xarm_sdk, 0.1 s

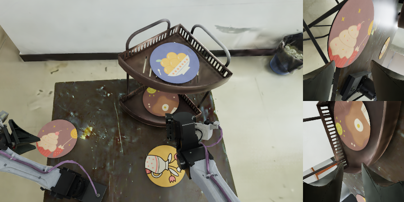R 329 -7 123, 73 22 -65, -57 -33 -76, 30. L 87 445 46, 65 -49 -58, 43 -39 81, 59. Camera 8 -2 895, 43 9 -90, 33 -94 6
right.set_servo_cartesian([328.7, -6.9, 123.1, -130.5, -6.5, -67.6])
right.set_gripper_position(291)
left.set_servo_cartesian([86.7, 445.3, 46.2, 125.6, -2.3, 51.0])
left.set_gripper_position(579)

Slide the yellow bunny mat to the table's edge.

right.set_servo_cartesian([329.9, -9.8, 128.4, -129.2, -7.6, -68.8])
right.set_gripper_position(293)
left.set_servo_cartesian([86.1, 454.4, 31.0, 124.9, 0.1, 54.7])
left.set_gripper_position(580)
